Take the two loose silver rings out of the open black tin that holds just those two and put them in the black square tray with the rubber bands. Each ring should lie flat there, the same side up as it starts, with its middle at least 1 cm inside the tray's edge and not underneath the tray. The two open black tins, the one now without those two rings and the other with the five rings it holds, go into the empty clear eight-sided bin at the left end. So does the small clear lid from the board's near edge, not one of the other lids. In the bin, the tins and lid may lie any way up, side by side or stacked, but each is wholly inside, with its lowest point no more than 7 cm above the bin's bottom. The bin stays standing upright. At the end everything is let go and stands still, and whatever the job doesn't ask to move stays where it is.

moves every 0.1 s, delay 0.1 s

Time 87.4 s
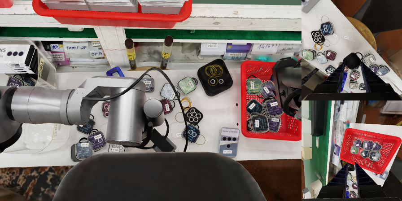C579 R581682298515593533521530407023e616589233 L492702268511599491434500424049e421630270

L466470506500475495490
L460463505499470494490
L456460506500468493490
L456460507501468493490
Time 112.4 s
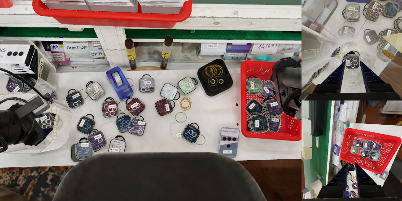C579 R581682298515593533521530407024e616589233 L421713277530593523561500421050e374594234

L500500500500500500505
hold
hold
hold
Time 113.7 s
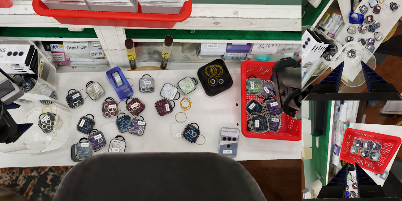C579 R581682298515593533521530407024e616589233 L421674277530593522562499421057e375570217

L500493502
hold
hold
hold
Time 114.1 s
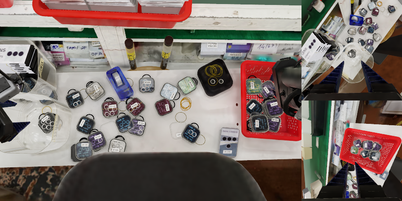C579 R581682298515593533521530407024e616589233 L421671277530593523562500421057e376568215

hold
hold
hold
hold
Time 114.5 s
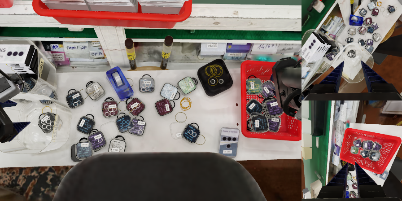C579 R581682298515593533521530407024e616589233 L421671277530593523561500421057e376568214

hold
hold
hold
hold
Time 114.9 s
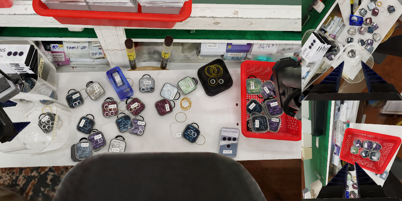C579 R581682298515593533521530407024e616589233 L421671277530593523561500421057e376568214

hold
hold
hold
hold
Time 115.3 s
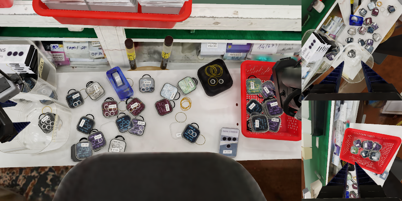C579 R581682298515593533521530407024e616589233 L421671277530593523561500421057e376568214

done
